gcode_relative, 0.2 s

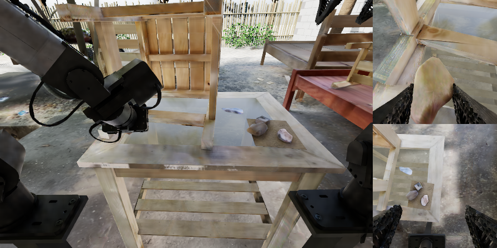R 273 -355 309, 45 1 -89, -1 -100 -1, 94. L 237 155 57, 75 9 -65, 10 -99 -2, 55. Camera -172 2 304, 85 0 -52, -1 -100 -1

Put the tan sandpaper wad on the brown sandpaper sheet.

T2 G91 G1 X-0.5 Y-2.7 Z0.6 A0.1 B0.2 C-0.5 S51.2
